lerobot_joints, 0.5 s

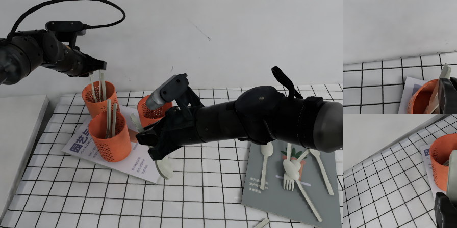R joints 39 98 -65 78 27 -77, 292 88 200, 27 81 -52, 86 -44 -24, 9. L joints -5 111 -92 -5 32 7, 534 256 179, 68 -8 -73, -12 -99 -1, 1. Camera 2 24 580, 67 3 -74, 0 -100 -4
{"right_j1.pos": 39.2, "right_j2.pos": 98.0, "right_j3.pos": -64.6, "right_j4.pos": 77.7, "right_j5.pos": 26.7, "right_j6.pos": -77.3, "right_grip.pos": 9, "left_j1.pos": -4.9, "left_j2.pos": 110.7, "left_j3.pos": -91.6, "left_j4.pos": -5.0, "left_j5.pos": 31.8, "left_j6.pos": 6.8, "left_grip.pos": 1}

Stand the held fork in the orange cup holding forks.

{"right_j1.pos": 39.2, "right_j2.pos": 98.0, "right_j3.pos": -64.6, "right_j4.pos": 77.7, "right_j5.pos": 26.7, "right_j6.pos": -77.3, "right_grip.pos": 0, "left_j1.pos": -5.3, "left_j2.pos": 109.1, "left_j3.pos": -86.1, "left_j4.pos": -7.6, "left_j5.pos": 26.1, "left_j6.pos": 8.4, "left_grip.pos": 0}
